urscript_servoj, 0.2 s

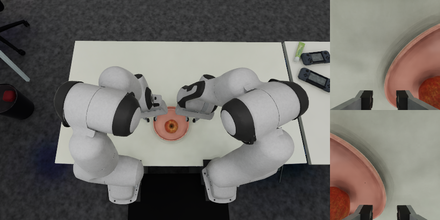R joints 13 10 8 -157 33 139 39, 266 -104 53, -46 22 -86, -11 -97 -20, 27. L joints -7 11 -11 -156 -31 140 51, 270 110 51, -46 -22 -86, 10 -98 20, 27. Camera -39 51 1126, 32 -1 -95, -1 -100 1
servoj([0.2258, 0.1701, 0.1339, -2.7329, 0.5711, 2.4321, 0.6799]) # right
rq_move(167) # right
servoj([-0.1300, 0.1852, -0.2004, -2.7260, -0.5367, 2.4390, 0.8882]) # left
rq_move(166) # left

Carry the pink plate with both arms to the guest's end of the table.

servoj([0.2238, 0.1729, 0.1325, -2.7242, 0.5711, 2.4267, 0.6758]) # right
rq_move(163) # right
servoj([-0.1275, 0.1762, -0.2095, -2.7315, -0.5396, 2.4411, 0.8857]) # left
rq_move(164) # left
